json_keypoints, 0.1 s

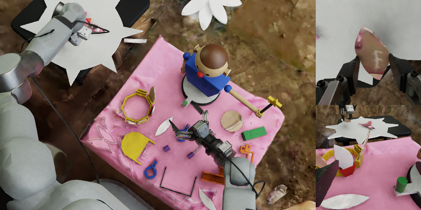R 429 121 115, 19 94 -27, 98 -20 0, 100. L 375 728 5, -14 48 -87, -96 -30 0, 39. Camera 158 -1 1275, 20 16 -97, 64 -77 0
{"right": {"points": [405.7, 7.7, 146.9, 369.8, 132.9, 114.6, 487.8, 109.0, 115.1]}, "left": {"points": [392.9, 671.1, 109.0, 347.3, 719.5, 4.8, 403.6, 737.0, 5.0]}}

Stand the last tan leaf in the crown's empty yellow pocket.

{"right": {"points": [405.6, 7.6, 146.8, 369.8, 132.9, 114.4, 487.8, 108.9, 114.9]}, "left": {"points": [388.0, 663.6, 116.7, 366.6, 713.5, 9.2, 385.7, 719.3, 10.0]}}
